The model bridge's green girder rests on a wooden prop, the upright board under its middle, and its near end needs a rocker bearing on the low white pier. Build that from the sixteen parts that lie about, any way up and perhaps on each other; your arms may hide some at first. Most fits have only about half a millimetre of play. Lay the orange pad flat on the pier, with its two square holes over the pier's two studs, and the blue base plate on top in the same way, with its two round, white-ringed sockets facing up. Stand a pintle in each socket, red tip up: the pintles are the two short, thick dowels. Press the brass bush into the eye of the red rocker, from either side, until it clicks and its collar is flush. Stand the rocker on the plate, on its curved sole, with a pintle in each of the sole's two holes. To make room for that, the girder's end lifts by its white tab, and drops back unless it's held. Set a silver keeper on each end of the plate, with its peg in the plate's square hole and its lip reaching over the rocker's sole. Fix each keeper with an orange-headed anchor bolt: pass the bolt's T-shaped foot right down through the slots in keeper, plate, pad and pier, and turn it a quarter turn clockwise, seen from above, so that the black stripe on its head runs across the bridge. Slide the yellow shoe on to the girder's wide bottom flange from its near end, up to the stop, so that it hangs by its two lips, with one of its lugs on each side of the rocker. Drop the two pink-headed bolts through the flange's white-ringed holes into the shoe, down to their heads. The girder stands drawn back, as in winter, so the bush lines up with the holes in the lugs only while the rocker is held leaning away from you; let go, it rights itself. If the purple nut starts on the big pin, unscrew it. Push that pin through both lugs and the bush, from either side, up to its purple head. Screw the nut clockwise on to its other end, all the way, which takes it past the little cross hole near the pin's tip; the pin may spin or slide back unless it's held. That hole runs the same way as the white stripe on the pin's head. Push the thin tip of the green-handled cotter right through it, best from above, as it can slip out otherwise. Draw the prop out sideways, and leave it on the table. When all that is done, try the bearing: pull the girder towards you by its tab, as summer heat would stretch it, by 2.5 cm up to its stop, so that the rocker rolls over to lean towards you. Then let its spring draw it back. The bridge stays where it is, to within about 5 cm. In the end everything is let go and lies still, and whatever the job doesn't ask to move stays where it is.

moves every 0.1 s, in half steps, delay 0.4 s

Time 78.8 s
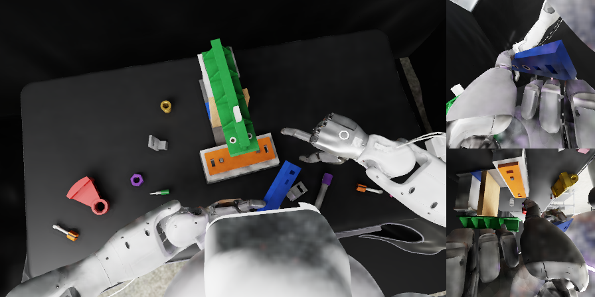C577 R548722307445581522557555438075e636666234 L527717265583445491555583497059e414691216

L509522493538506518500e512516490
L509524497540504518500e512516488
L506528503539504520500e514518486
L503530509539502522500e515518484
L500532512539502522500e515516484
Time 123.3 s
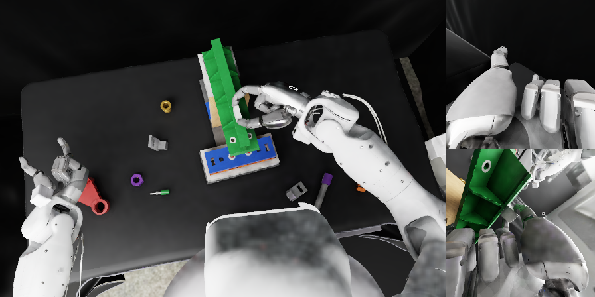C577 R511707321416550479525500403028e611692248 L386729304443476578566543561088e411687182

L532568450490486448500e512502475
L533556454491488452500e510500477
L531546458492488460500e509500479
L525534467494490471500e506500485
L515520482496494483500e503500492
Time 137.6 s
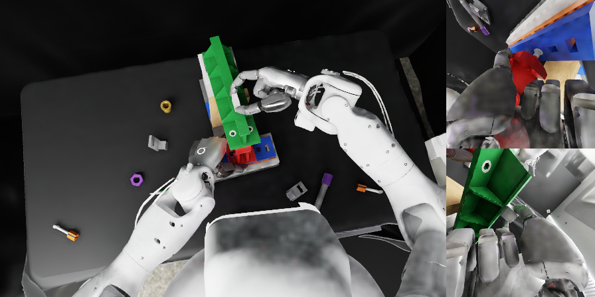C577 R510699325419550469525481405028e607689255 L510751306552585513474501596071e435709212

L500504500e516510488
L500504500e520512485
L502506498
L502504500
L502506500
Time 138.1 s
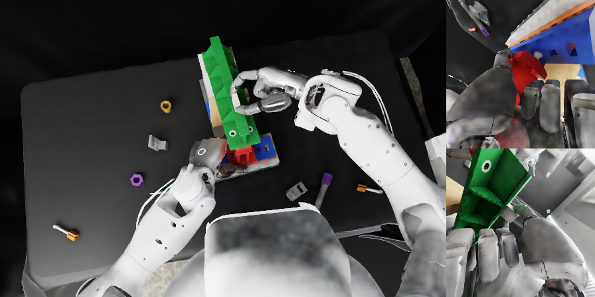C577 R510699325419550469525481405028e607689255 L510752306552585513474501596071e436710211

L500508500
L500506500e513508492
L500506500e516508490
L502508498
L502506500
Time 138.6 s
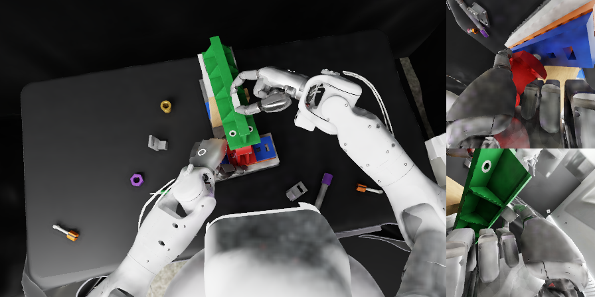C577 R510699325419550469525481405028e607689255 L510753306552585512474502596071e439711209

L500506502
L500506502
hold
hold
hold
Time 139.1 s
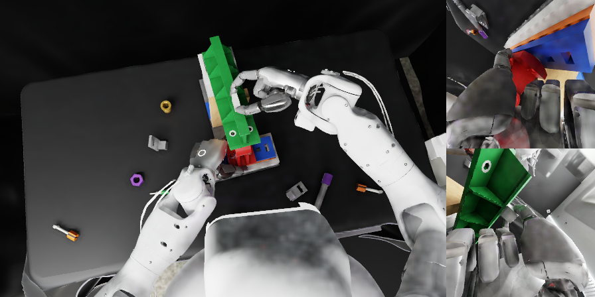C577 R510699325419550469525481405028e607689255 L510755306552585512474502596071e440712208

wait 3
L500500500500500500515
L500500500500500500515
L500500500500500500507
hold
hold
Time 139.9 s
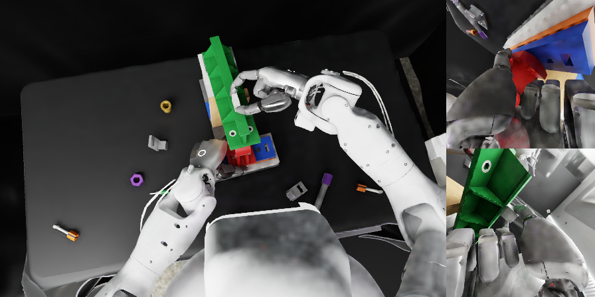C577 R510699325419550469525481405028e607689255 L510756306552585513474502596073e441712208

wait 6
R501506496504502503500
R501512494508502503500
R503514494508500503500
R503508496
R501508496506500501500
R501510496506500501500
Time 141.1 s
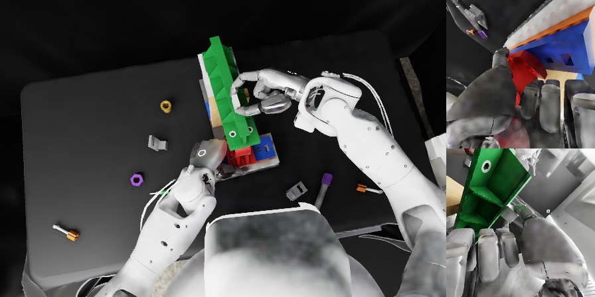C577 R510700324418550471524483404028e608689254 L510755306552585513474502596081e441712208

R503510496506502501500
R503508496
R500508498504500501500
R500506498
R502506498504500501500
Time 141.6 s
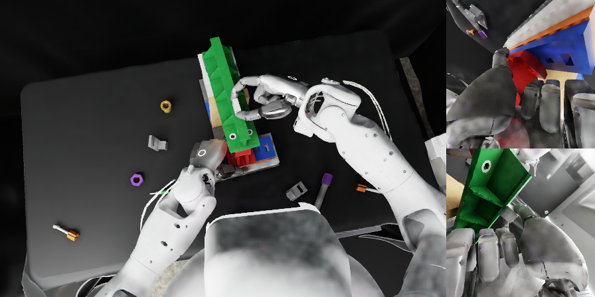C577 R510702323418550473525489404028e609690252 L510755306552585513474502596081e441712208

R502508498506500501500
R500508498
R500506498504500503500
R502508498
R502506498504502501500
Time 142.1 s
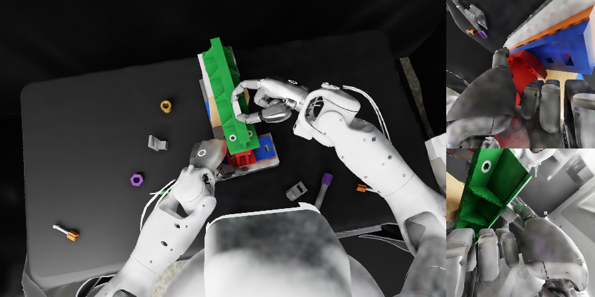C577 R510704322417551475525493403028e610691251 L510755306552585513474502596081e441712208

R500506498
R500508498504500501500
R502508498506500501500
R502506498
R500502500502500500518
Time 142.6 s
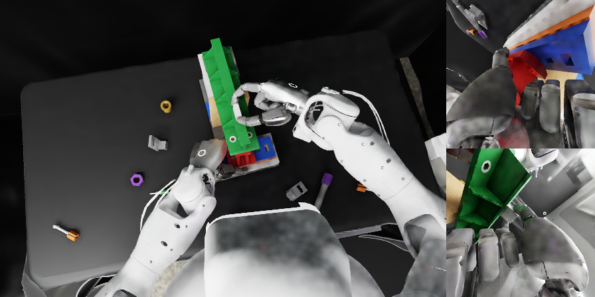C577 R511706321417550477525496403028e610692249 L510755306552585513474502596081e441712208

R500500502500500500518
R500500500500500500508
hold
hold
hold
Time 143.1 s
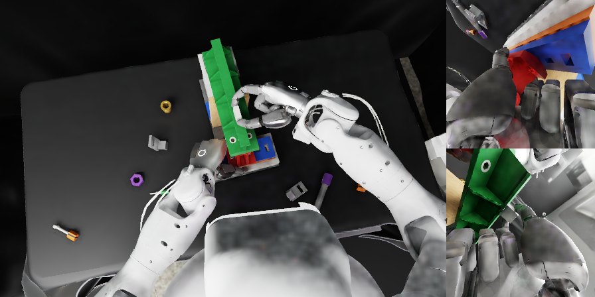C577 R511707321417551478525499403035e611692249 L510755306552585513474502596081e440712208

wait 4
L488492496e488496496
L465478491e470488487
L459478490e466486485
L479490495e483492493
L494500497
hold
hold
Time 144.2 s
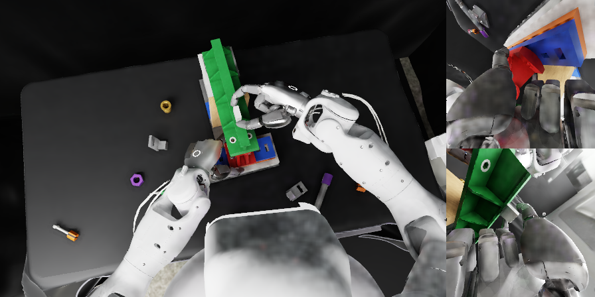C577 R511707321417551478525499403039e611692249 L506752305552584513474501596081e437711207

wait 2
L498496502501508504500e488492510
L486490502506524515500e456470534
L462486500510538528500e425442551
L434490498507540535500e415424554
L419494498503532535500e425422541
L436496498500520524500e452444521
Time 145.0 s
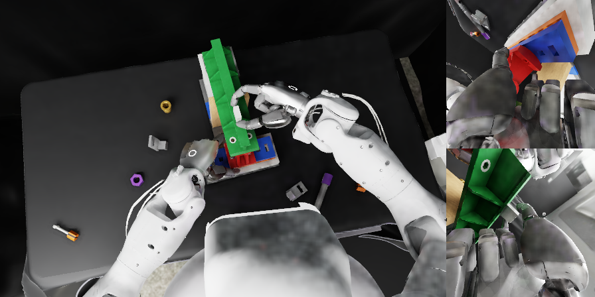C577 R511707321417551478525499403039e611692249 L504751304550586511479500598081e433708208

L471496502501506508500e483478507
L496498501
hold
hold
hold
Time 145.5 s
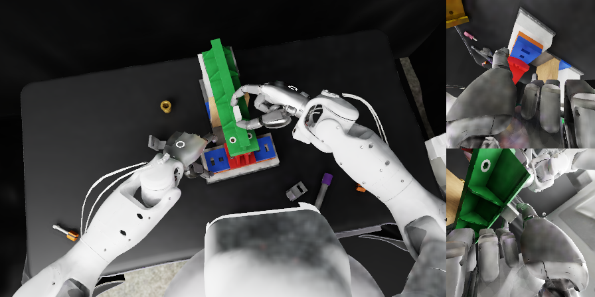C577 R511707321417551478525499403039e611692249 L490749304529596503507495600081e416693218

L487510506499502506500e499494508
L452534521499502522500e494482525
L403554542500500542500e491466543
L362554558500498553500e488454553
L339538563500498555500e488450551
L348514556503496549500e490454539
L399498537503496533500e494468523
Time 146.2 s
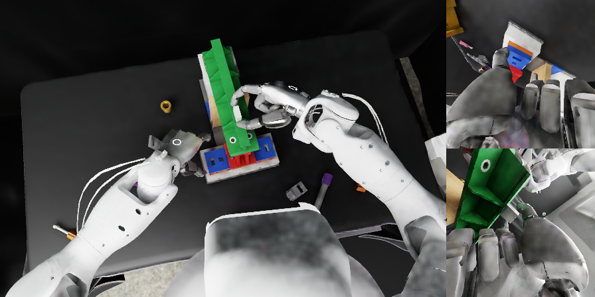C577 R511707321417551478525499403039e611692249 L482755307517599502509497600081e415689221

L459496516500498512500e498488510
L493498503
hold
hold
hold
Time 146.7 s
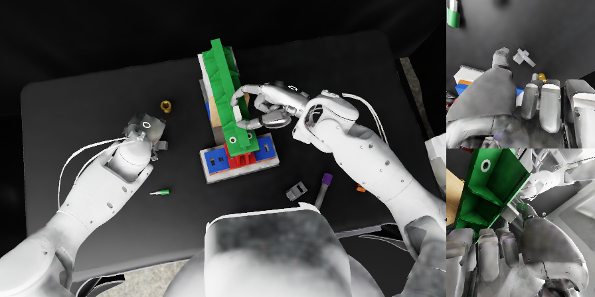C577 R511707321417551478525499403039e611692249 L448762319478597502507499600081e413679231

L500500500500500500467
L500500500500500500467
L500500500500500500490
hold
hold
hold
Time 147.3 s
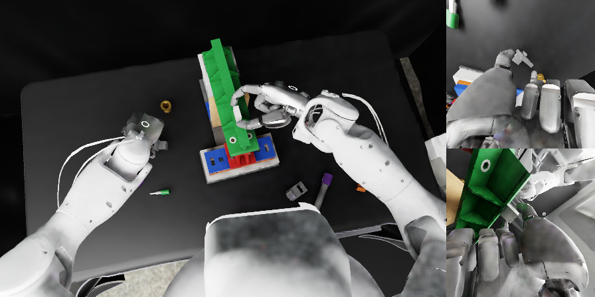C577 R511707321417551478525499403039e611692249 L448762319477597502507499600055e413679231

hold
L502512500
L504522499
L506522499502500502500
L506520501
L506518501
L504510501
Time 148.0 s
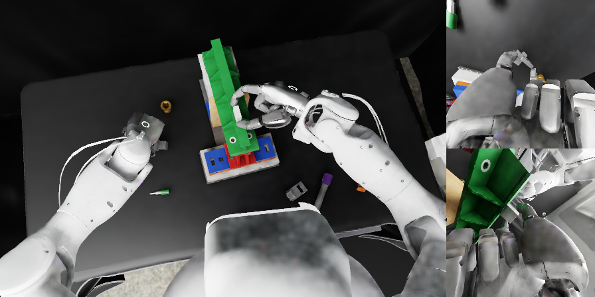C577 R511707321417551478525499403039e611692249 L448763319477597502507500600048e413680232

L504508501
L504510501e502494510
L502506500500502500474e501492508
L500498502500500500474
L500500500500500500493
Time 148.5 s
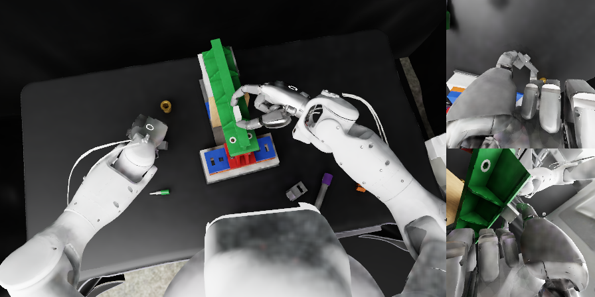C577 R511707321417551478525499403039e611692249 L449768319476597502506499600048e415682233

hold
hold
hold
L500488500500500500506
L500478500
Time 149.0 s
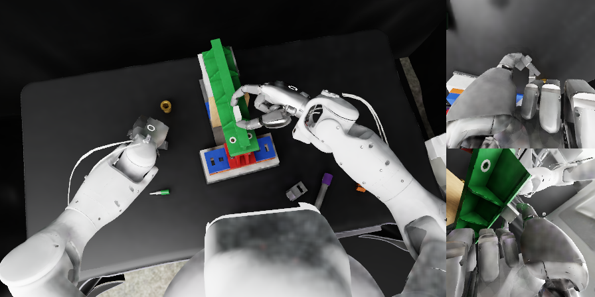C577 R511707321417551478525499403039e611692249 L450769319476597502507499600030e415681234

L498474502
L498472500
L496472499
L496484499
L498494500
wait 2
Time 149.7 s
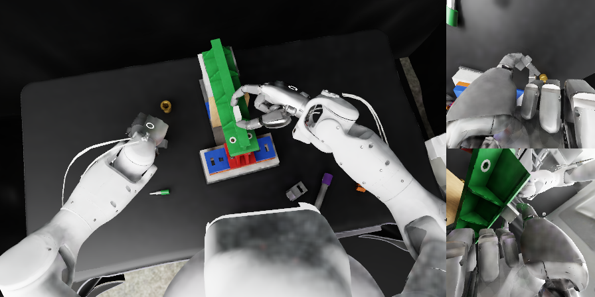C577 R511707321417551478525499403039e611692249 L450763319476597502507499600030e414679233

hold
L519504493500498488500e499506492
L566504476499496455500e496522473
L605492461502490423500e494536448
L605466461506484410500e492540432
L577444471511478413500e493534428
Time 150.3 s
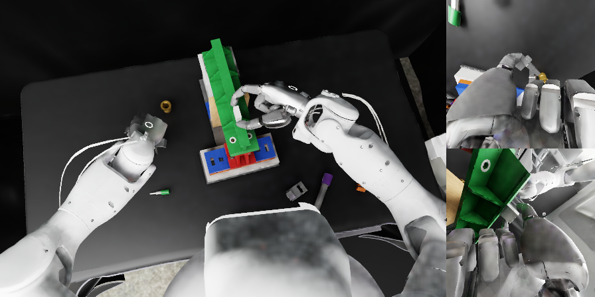C577 R511707321417551478525499403039e611692249 L451761318478598502507499600030e413679231

L539438486513476429500e493524436
L511458492509484457500e496514459
L503486494504494486500e498504484
hold
hold
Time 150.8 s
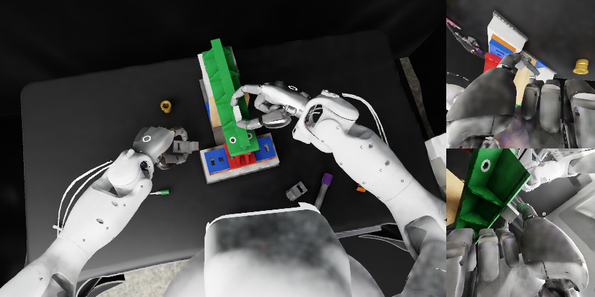C577 R511707321417551478525499403039e611692249 L473752312547587511489493599030e411686218

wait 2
L534502491500500484500e513518496
L604500469502494450500e539554482
L639496452499484427500e560576465
L601496461497484443500e552560465
L541500482500492476500e525526484
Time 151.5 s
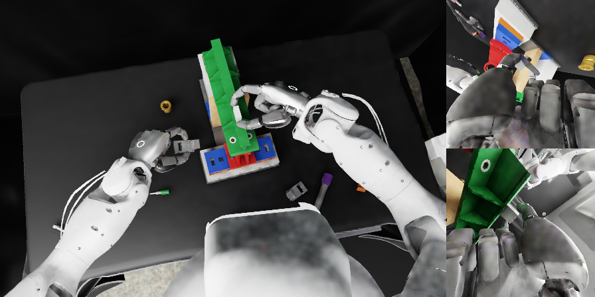C577 R511707321417551478525499403039e611692249 L476748311559579517483492598030e412689213

L507500497
hold
hold
hold
L500504500
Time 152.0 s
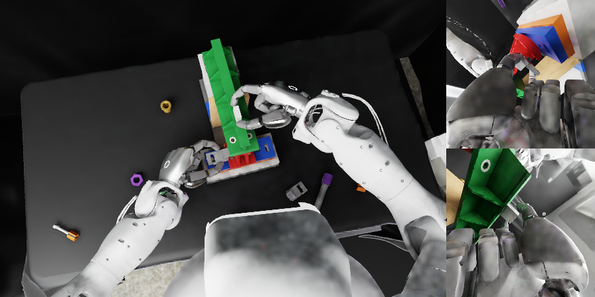C577 R511707321417551478525499403039e611692249 L497747304583550524472500596030e421700207

L500510500
L502510500
L502508500
L500506500
L500506500
L502508500
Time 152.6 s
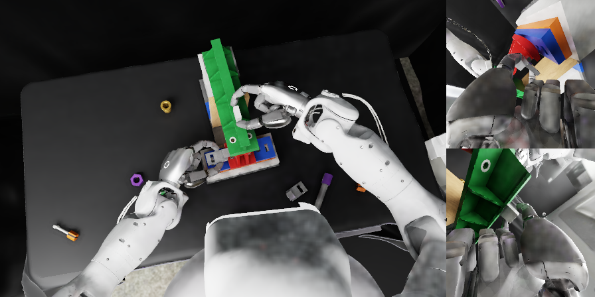C577 R511707321417551478525499403039e611692249 L497748304583550524472500596030e422701208

L502508500
L500506500
L500506498
L502506498
L502506500
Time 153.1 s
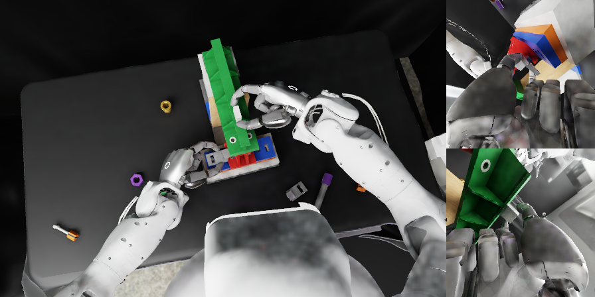C577 R511707321417551478525499403039e611692249 L497750304583550524472500596030e423702208

L500506500
L500506500
L502506500
hold
hold
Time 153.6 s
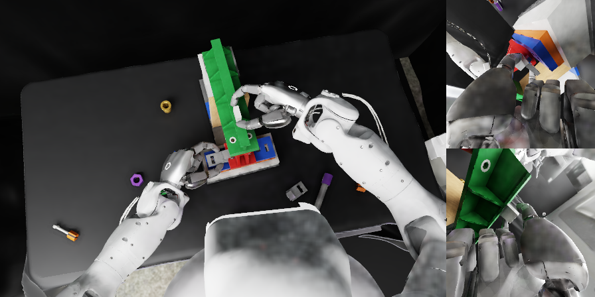C577 R511707321417551478525499403039e611692249 L497752304583550524472500596030e423702208

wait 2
L500502500498504502500
L498504500498506502500
L498504500
L500506500
L500506498
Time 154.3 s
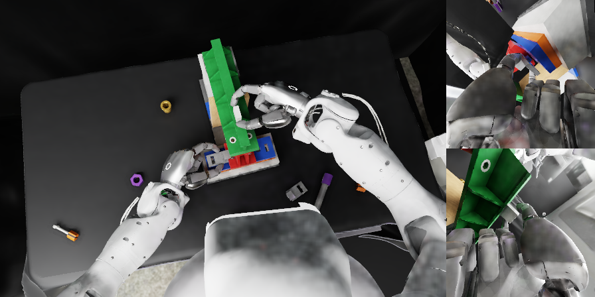C577 R511707321417551478525499403039e611692249 L497753304583550524473501596030e424703208

L500504498
L500504500
L500504500
L500504500
L500506500
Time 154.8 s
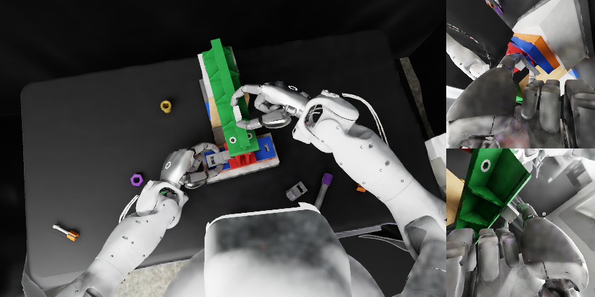C577 R511707321417551478525499403039e611692249 L497754304584550522474501597030e424703209

hold
hold
hold
hold
L500500500500500500516
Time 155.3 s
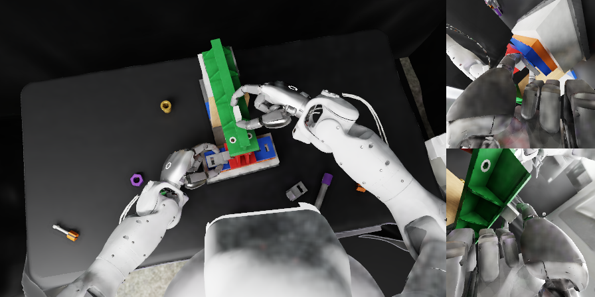C577 R511707321417551478525499403039e611692249 L497755303584550522474501597030e424703209

L500500500500500500516
L500500500500500500507
hold
hold
hold
hold
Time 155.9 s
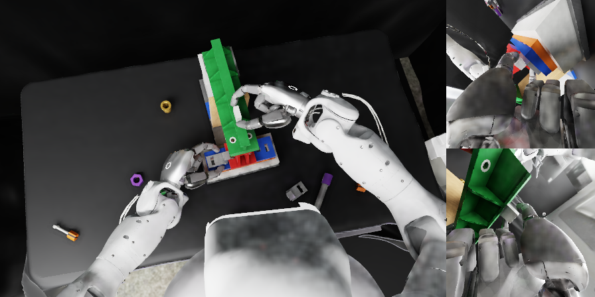C577 R511707321417551478525499403039e611692248 L497755303584550522474501597039e425703209

hold
hold
hold
R525498508e511494496
R572494519e530482488
R580492520e534478487
R539496510e517488494
R506500501
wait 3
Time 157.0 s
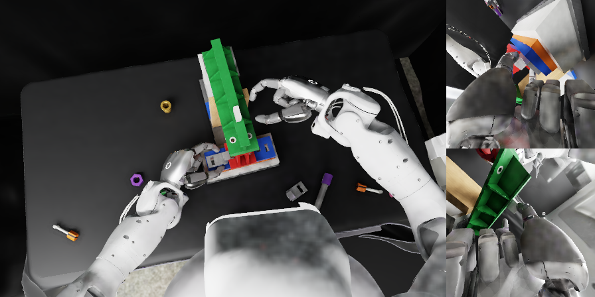C577 R522706324417551478525499403040e616689247 L497755303584550522474501597040e425703209

R505518495503500496500e505498497
R519568479506498485500e518492487
R545626456513494470500e532482475
R570666426518488460500e544474466
R589678394519478456500e548466461
R603668370516470458500e546462461
R606640362511466465500e540462464
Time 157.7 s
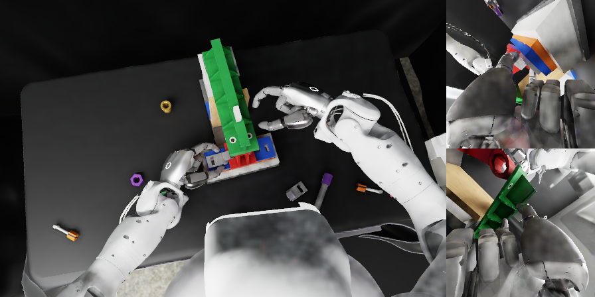C577 R526716320422559479526501404040e619687245 L497755303584550522474501597040e425703209

R592604376506468475500e531466472
R558556422502480486500e519478485
R522518473501494496500e507492493
R505502497
hold
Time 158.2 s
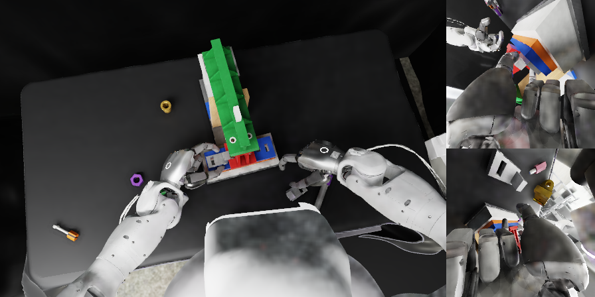C577 R550759289454585475551502414040e629679235 L497755303584550522474501597040e425703209

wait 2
R500508500500500500509
R500518500500500500509
R498522500
R498524500
R498522500
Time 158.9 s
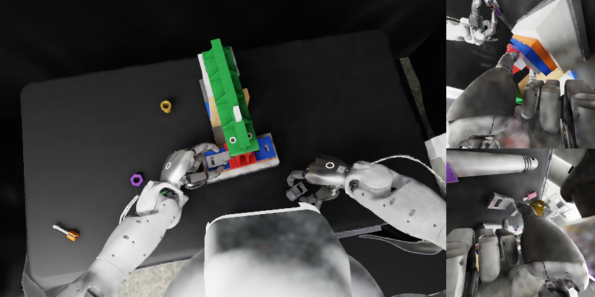C577 R555764282458587473555500417042e631677234 L497755303584550522474501597040e425703209

R498518500
R498512500
R498510498
R500506498500500500474
R500502500500500500474
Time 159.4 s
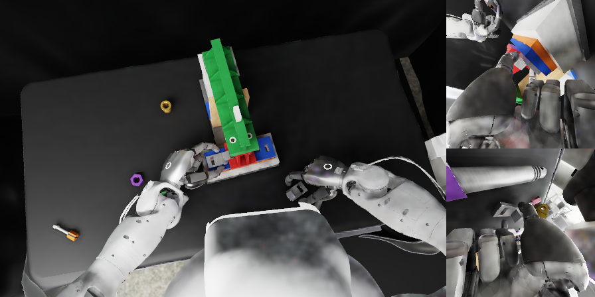C577 R555770283458587473555500417047e629680234 L497755303584550522474501597040e425703209

R500500500500500500492
hold
hold
hold
R500490500500500500506
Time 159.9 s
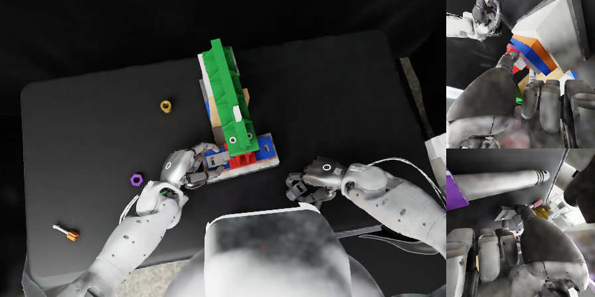C577 R555771282458587473555500417031e629681234 L497755303584550522474501597040e425703209

R500478500
R502474502
R502472502e511476506
R502472502e511474506
R501482504
R502484500
R500476500
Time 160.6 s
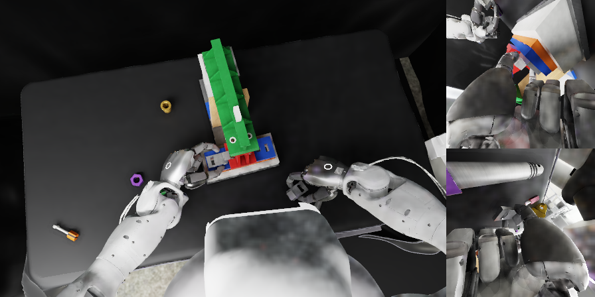C577 R555767282458587472556500417031e630679234 L497755303584550522474501597040e425703209

R502472502
R502472502
R502472502
R500484502
R500496502
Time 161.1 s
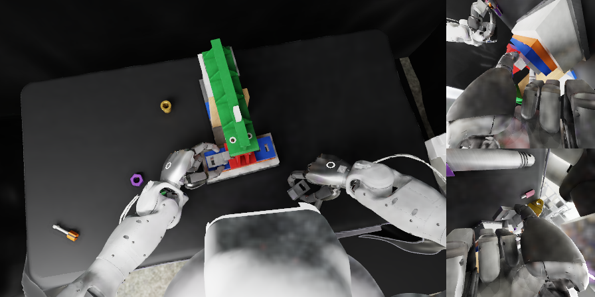C577 R555761282458587472556500417031e632674234 L497755303584550522474501597040e425703209

hold
hold
hold
R492498511500504500500e497502504
R472492536502512500500e490510515
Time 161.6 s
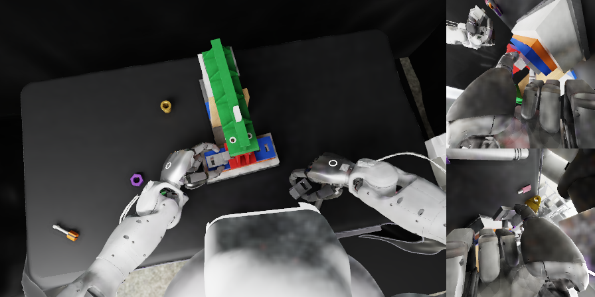C577 R555756282458587473555500417031e634672234 L497755303584550522474501597040e425703209

R446484565504522503500e481516530
R429476582503528505500e471520544
R422468589502530502500e466518551
R423466583500528500500e463514555
R431466570500524500500e464508551
R447472553498518498500e469502542
R469482530498510498500e482500526
